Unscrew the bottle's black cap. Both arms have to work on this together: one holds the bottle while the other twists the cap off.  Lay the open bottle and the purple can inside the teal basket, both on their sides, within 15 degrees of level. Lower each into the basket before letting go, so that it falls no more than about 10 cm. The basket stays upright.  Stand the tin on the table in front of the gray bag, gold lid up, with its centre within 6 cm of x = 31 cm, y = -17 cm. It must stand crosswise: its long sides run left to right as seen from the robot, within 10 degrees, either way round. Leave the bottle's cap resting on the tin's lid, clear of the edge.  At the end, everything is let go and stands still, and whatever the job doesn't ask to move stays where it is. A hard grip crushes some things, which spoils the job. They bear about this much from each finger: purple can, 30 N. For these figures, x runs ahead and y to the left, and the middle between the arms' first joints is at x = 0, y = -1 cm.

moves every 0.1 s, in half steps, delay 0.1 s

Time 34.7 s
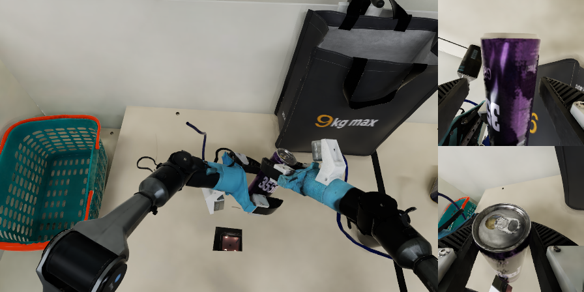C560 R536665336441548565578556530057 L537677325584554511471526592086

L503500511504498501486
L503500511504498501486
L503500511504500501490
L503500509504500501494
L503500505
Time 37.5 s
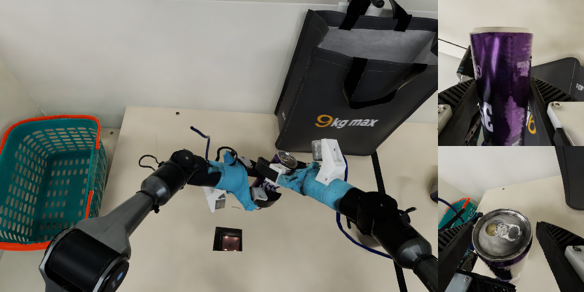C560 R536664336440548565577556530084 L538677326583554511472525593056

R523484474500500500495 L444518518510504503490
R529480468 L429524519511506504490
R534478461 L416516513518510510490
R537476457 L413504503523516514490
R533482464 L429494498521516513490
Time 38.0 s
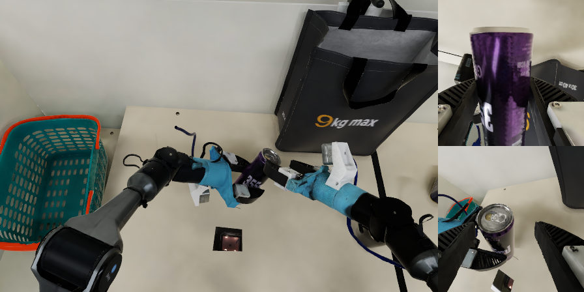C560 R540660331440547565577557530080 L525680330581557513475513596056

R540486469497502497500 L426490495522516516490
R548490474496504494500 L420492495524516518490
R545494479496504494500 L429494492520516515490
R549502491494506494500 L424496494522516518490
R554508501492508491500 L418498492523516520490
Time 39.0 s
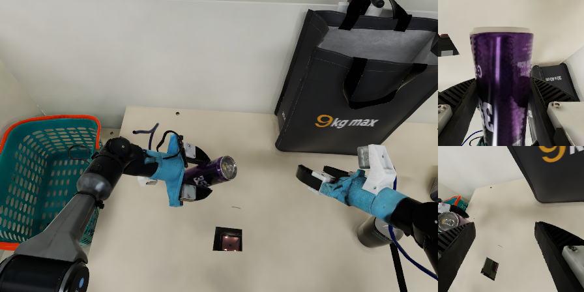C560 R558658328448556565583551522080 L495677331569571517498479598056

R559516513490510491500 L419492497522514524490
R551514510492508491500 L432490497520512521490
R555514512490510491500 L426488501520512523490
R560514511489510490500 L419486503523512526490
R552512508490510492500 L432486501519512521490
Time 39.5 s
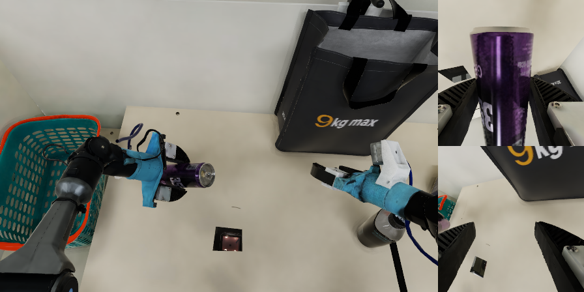C560 R568661330454562563587548515080 L481676331558578521511467594056

R556514510488510492500 L425484503520512523490
R560516509488510492500 L421484504520514528490
R552512508490510492500 L434486502518512523490
R556514508490510492500 L427484504519512525490
R561516507488510492500 L421482504520514528490
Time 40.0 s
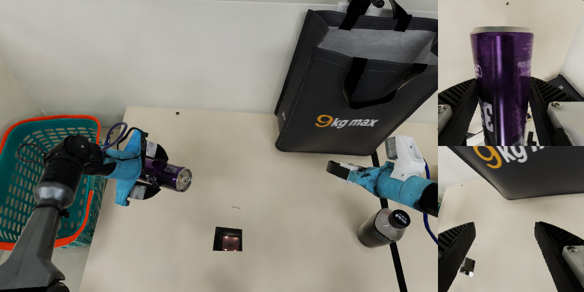C560 R578663332461569561589544508080 L468675332548584526525458587056

R553514507490510492500 L432482503517512525490
R557514506488510492500 L427480506516514528490
R561516507486512491500 L420480506517514531490
R553514507489510494500 L434482504515512526490
R555516505489512494500 L427482504514514528490
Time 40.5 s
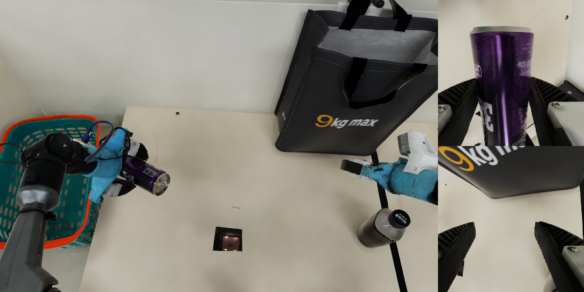C560 R588666333467576557592540500080 L453672332535588531542456579056

R562518503488512492500 L418482505514516530490
R554514503490512492500 L432482503512514527490
R558514502488512492500 L425484503512516529490
R562516503487514494500 L419484503510518533490
R554514503489512494500 L432484503508516526490
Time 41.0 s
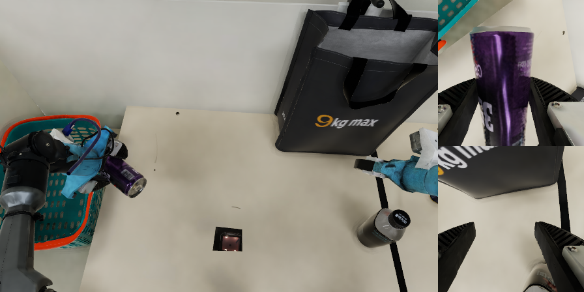C560 R598669334474581552593536491080 L440670334522591535559459570056

R556516501489514494500 L425488505506516527490
R561518501490514492500 L418494505503518530490
R552516500492512493500 L430498502502516526490
R557516500490514492500 L425504503498518527490
R561518499490514492500 L418508505497522528490
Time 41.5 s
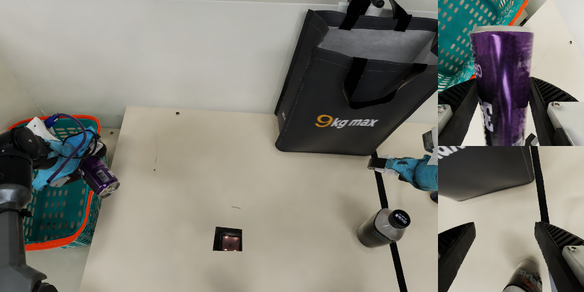C560 R608672335480585548593531483080 L426668335510593536573469560056

R555514499491514495500 L427508504496518526490
R558516498492514493500 L425516503494520525490
R559516498490514492500 L418522505491520527490
R555514499492514493500 L429522506491520522490
R556514497492514493500 L424532507489520522490
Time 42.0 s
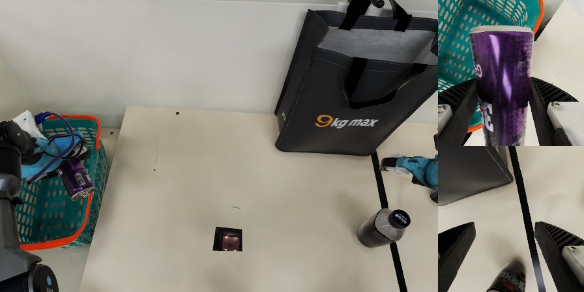C560 R618675335487589544593527474080 L412672336500595530586485549056

R556516497492514493500 L424538509487520521490
R556514497492514493500 L424542507488520519490
R558516498492514493500 L426550508486518518490
R560516496492514493500 L425554509486518517490
R558514496492514493500 L431554513488516517490
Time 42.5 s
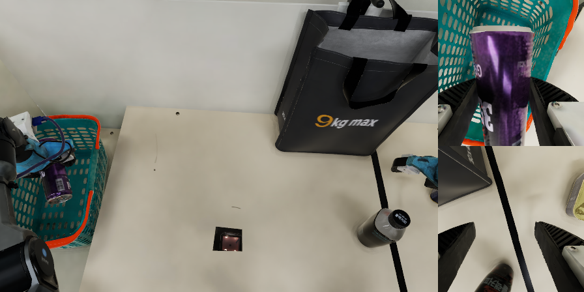C560 R628679334492592539592522466080 L399681337493598521593499536056

R560514496492516493500 L435560513489516515490
R560514496490516491500 L437564513489514515490
R558514498492514491500 L439562512489514513490
R558514496492514491500 L443566513490512511490
R560514496492514493500 L446570512490512511490
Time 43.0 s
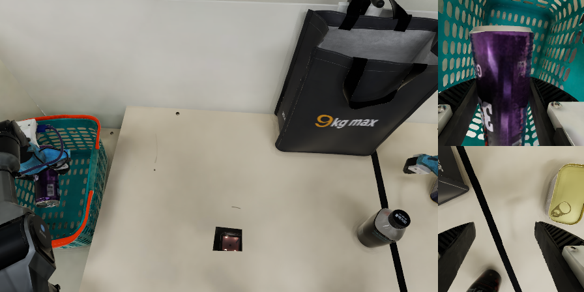C560 R638682334499594534590516458080 L389696340488599512596509525056

R558514496492514493500 L450568513490510511490
R558514496492514491500 L454572512491510510490
R560516496492514491500 L456574511492510510490
R558514496492514491500 L459572510492508510490
R558514496492514491500 L461572509492508510490
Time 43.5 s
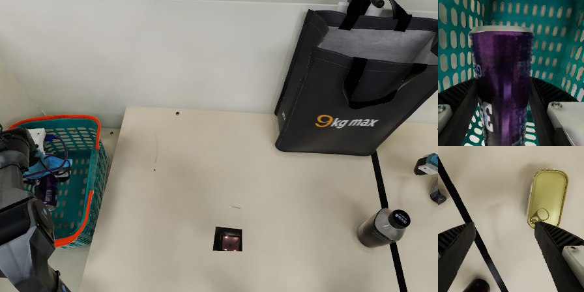C560 R646685334504596529587511452080 L383710341484599506597515517056

R554512494492514491500 L465568510495508509490
R550510495494512492500 L470560509498508508490
R544508495496512492500 L472550508498506508490
R538506493496510494500 L477538507498504506490
R533504494497508495500 L479530506498504506490
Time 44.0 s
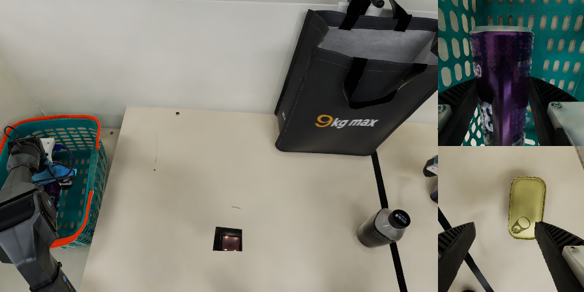C560 R655689334509597523584505446080 L379725342481598501598519510056

R529502495497508495500 L482524505
R525502495497508495500 L484518503
R522500497497506495500 L485516501501502504490
R522500497499506496500 L487514502
R522500497499506496500 L487514502
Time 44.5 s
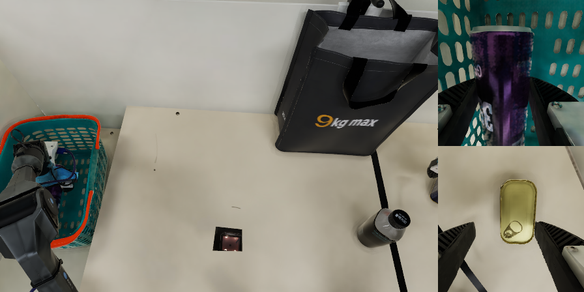C560 R658690334511597521583503445080 L378729343479598501598521507056

R523500495499506496500 L487516502501500503490
R520500496499506496500 L487512500
R516498497499506496500 L489504501
R514498496499504496500 L489500501
R511496497 L489498501
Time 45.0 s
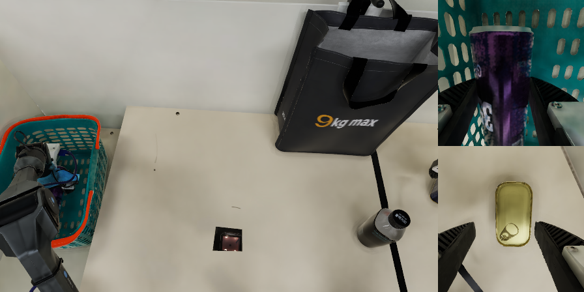C560 R660690334512597520582502443080 L377732343479598500598521506056

R511496497 L489498501
R509496497 L489498501
R509498499 L492498499
R506498500 L494498500
R504498501
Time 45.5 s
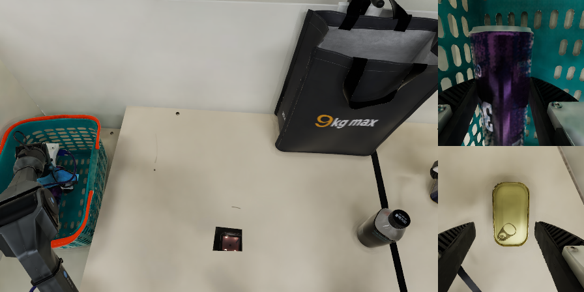C560 R660690333513597520582500443080 L376732343478598501597522507056

R504498501
R504498501
hold
hold
hold
hold
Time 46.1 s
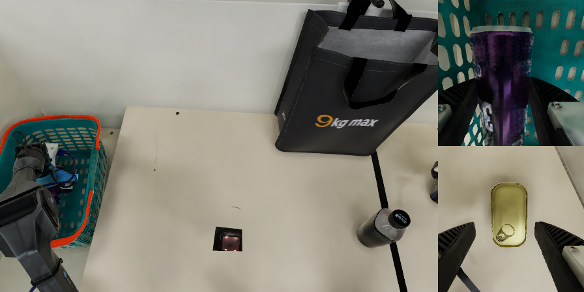C560 R661690333514597520582500442080 L376732343478598501597522507056

R506512500 L500498500500500500516
R515526501 L500498500500500500516
R514536502 L509470499503500499511
R509544505 L516440497503500497500
R501540504 L521434494504500495500
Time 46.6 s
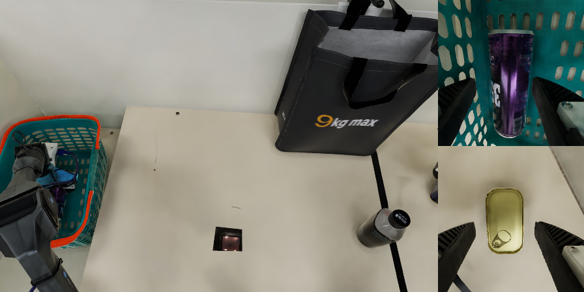C560 R664693334515597521581500441080 L376728344477597503597522507070

R499538504 L526426490504500493500
R501538504 L532428485503498490500
R499534504 L532440485502498492500
R497530503 L532436485502498492500
R497528503 L535430484503500490500
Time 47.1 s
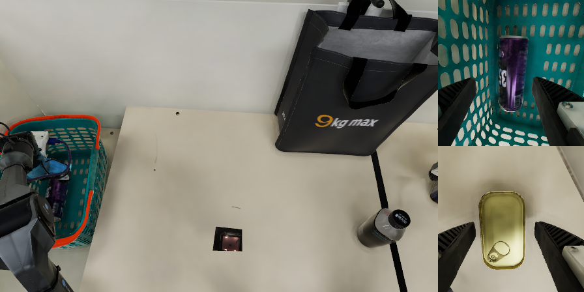C560 R665699335515597521581500441080 L378713344479597508597520510070

R496524501 L533438483501500490500
R496520501 L534434486503500490500
R494518500 L533428488503500490500
R494516500 L530434491504500493500
R494514500499498504483 L529432495504500493500
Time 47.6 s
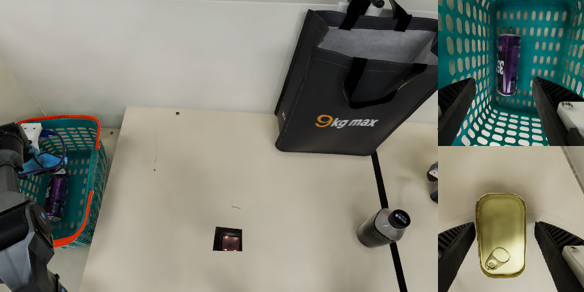C560 R665701336515597521581500441080 L383699342483598510598516512070

R492512498499498504483 L529430495504500493500
R492512498499498502460 L525450495502502492500
R494510498499498502460 L520472498
R494510498499498502460 L515490499
R494510498499498504460 L513498498
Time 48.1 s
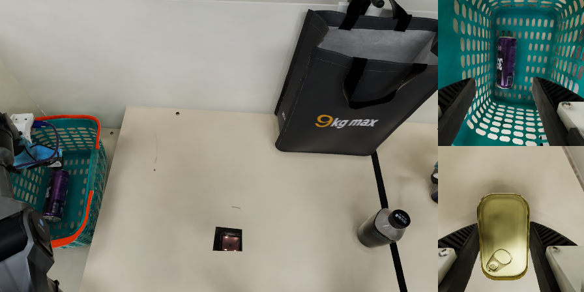C560 R665701336515597521581500442056 L385690341485598512598513513070

R494508498497498501460 L511498497
R478482495497496501490 L511498499
R463458492497494501490 L509498499
R454442493497492501490 L506498500
R436440496497480501490 L504498499
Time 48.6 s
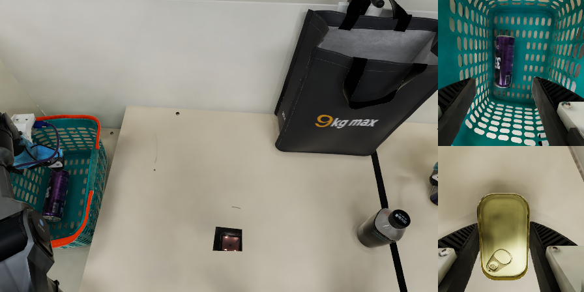C560 R661700334512598518582501443056 L386690341487598512598512512070

R423440503501468498490
R435450506503470497490
R429458506503468499490
R422462506504464499490
R437466505504470499490
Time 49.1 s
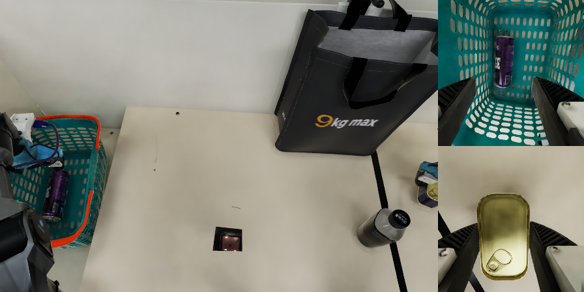C560 R647695333507598518593501462056 L386689341486598512598512512070

R434466508505468497490 L527490494506488494508
R427464512505464497490 L550478487511478485508
R439466512505470497490 L550478489511478485500
R432466516505466497490 L556474491514474482500
R424466515504464499490 L566476486515470480500
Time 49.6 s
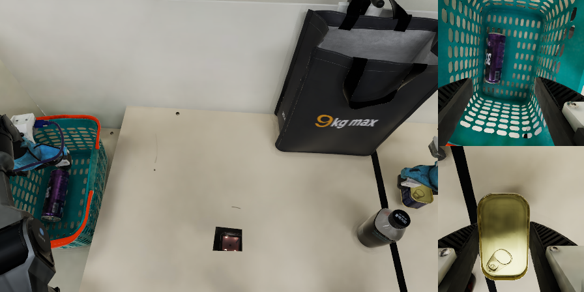C560 R635694333502598518598501482056 L393686339492598516598505521078

R437468511504470499490 L554482488512474481500
R434468510504468499490 L559482492511474480500
R425468511504466499490 L566480492512472477500
R436470509504470499490 L560484490509476480500
R434472508504468501490 L566484490507476477508
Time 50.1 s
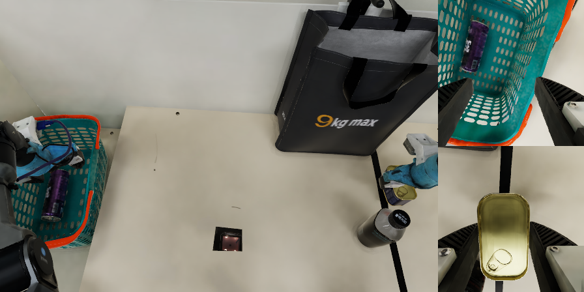C560 R620692334497598518600502507056 L408681335503597523591488540078

R430472509504466501490 L573486490508474475508
R439472507502470501490 L568490491505476477500
R439474506502468501490 L573490490504476476500
R436474502504466501490 L575490491502474473500
R442472504504468499490 L571492489502476475500
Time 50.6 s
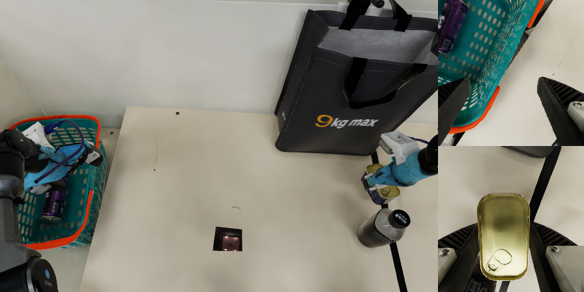C560 R608692334492598515596503529056 L422678332514595527580473553085

R441474500504466499490 L573492488499476472500
R440476497504466501490 L578494487497476472500
R447478495504468501490 L571494487496478473500
R444480492504466501490 L575496484495478471507
R442480490504464501490 L580496482493478468507
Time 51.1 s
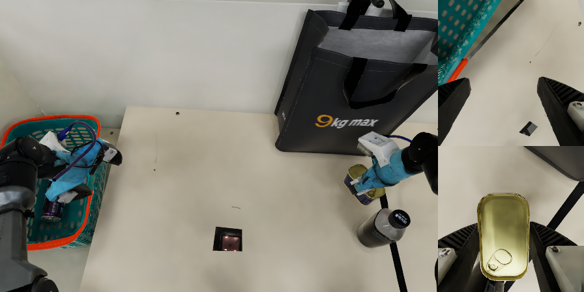C560 R598692333488598513586504550056 L437676330527592529565460565088

R450480492504468501490 L568496484492480472500
R449480490504466501490 L573496484490480472500
R444482486506464502490 L577496483489478469500
R452482486505470504490 L564496483490482474500
R451484484505466504490 L566496484488482471500
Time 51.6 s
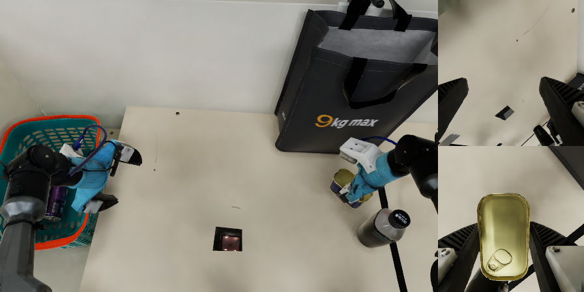C560 R588693330484598510572505570056 L453675326541587529547453575092

R446484485505462504490 L573494484487480468500
R456482488506470502490 L561496486490484474500
R452482485506468502490 L566494486486484470500
R448484479507464504490 L572492485485482468500
R457484484507470504490 L558494489488486473500
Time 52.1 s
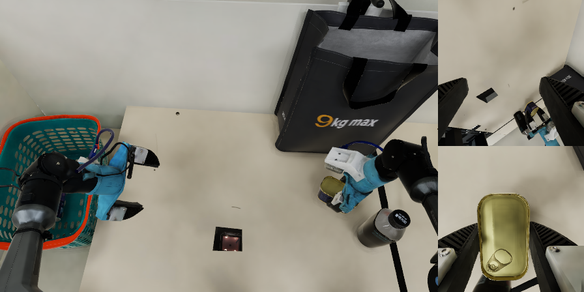C560 R581693326481598506556505583056 L465673323552581527532452582092

R455484483507466504490 L563492489486484472500
R449484481507462504490 L569492489483484469500
R458484486507470504490 L556494491485486474500
R453484483507468504490 L563492489484486472500
R447486476508464507490 L569490487481486469500
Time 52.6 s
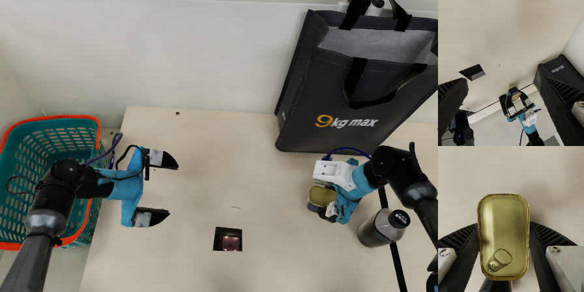C560 R573694321478598502535506594056 L478671320565572524515457589092

R457484482509472505490 L556492491485488476500
R457490482506470506490 L553492492483488475500
R457496482506472506490 L549494491483488475500
R459498483506472506490 L550494489483488475500
R468494488507480504490 L536496493487490483500
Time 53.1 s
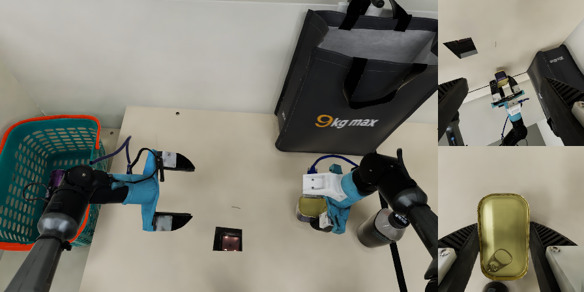C560 R566696315475597498514505599056 L490669317575562522501465594092

R476498496507488504490 L526498498489492488500
R482502503507494504490 L519498500490494491500
R486506506505498504490 L517500499490494491500
R487506506 L515502499490496492500
R486506504 L513504498492496493500
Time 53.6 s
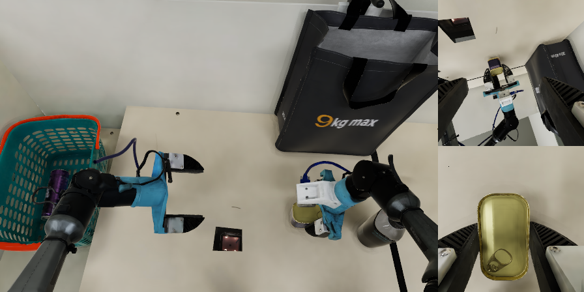C560 R563700314474597499507503600056 L496667316579557522495471595092

R487506502 L513504498492496493500
R487506502 L513506498492496493500
R486506504501498503490 L511506499491496495500
R487506500 L506506500493496496500
R489504501 L504508501494496498500
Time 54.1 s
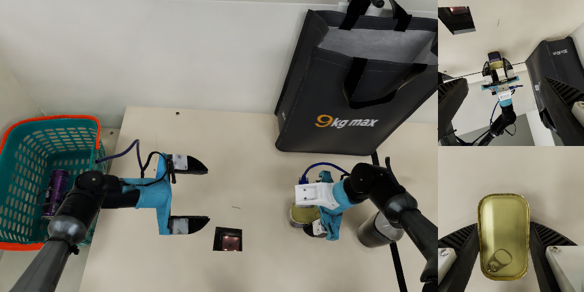C560 R562701314474596500507502600056 L498667315581555521493473596092

R490504497 L501510503494496498500
R490504497 L501508504
R490504497 L499508502
R490504497 L499508502
R492504498 L499508502
